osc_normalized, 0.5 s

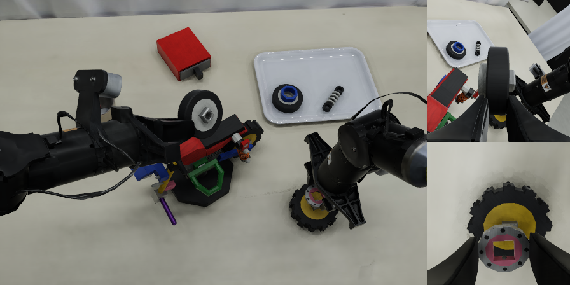R 244 -205 75, 4 0 -100, -95 -31 -4, 42. L 262 37 277, 45 -79 -41, -53 -61 59, 18. Camera -6 20 737, 47 -5 -88, -4 -100 4

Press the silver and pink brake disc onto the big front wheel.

[-0.003, -0.005, -0.038, 0.000, 0.000, 0.000, 1.00, 0.000, 0.000, 0.000, 0.000, 0.000, 0.000, 0.91]
